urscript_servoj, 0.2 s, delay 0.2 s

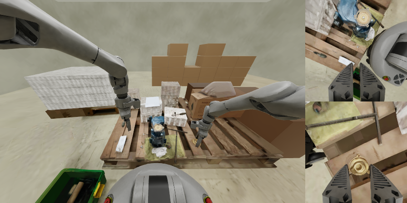R joints 47 -40 -146 -69 60 -23 40, 520 -371 14, 0 4 -100, 92 -40 -2, 81. L joints -86 28 145 -104 -98 55 -25, 457 191 259, -1 0 -100, -88 -47 0, 26. Base. Camera 36 26 707, 87 0 -50, 0 -100 0
servoj([0.8126, -0.7041, -2.5544, -1.1971, 1.0413, -0.4065, 0.6953]) # right
rq_move(82) # right
servoj([-1.5002, 0.4834, 2.5344, -1.8208, -1.7046, 0.9552, -0.4434]) # left
rq_move(199) # left
set_base([0.000, 0.000, 0.0000])

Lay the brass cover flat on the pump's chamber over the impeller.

servoj([0.8077, -0.7006, -2.5512, -1.1899, 1.0495, -0.4056, 0.6959]) # right
rq_move(111) # right
rq_move(197) # left
set_base([0.000, 0.000, 0.0001])
